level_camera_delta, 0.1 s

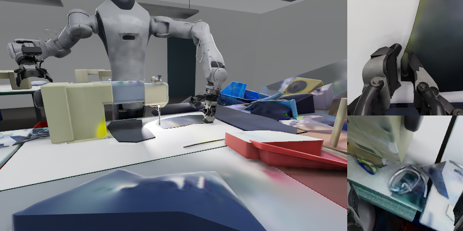R -615 78 819, 57 59 -57, -71 2 -70, 121. L 178 294 935, -16 99 -5, -35 0 94, 8. Camera 308, 0 27 96, 100 0 0

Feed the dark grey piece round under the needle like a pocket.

L496498526499484500492
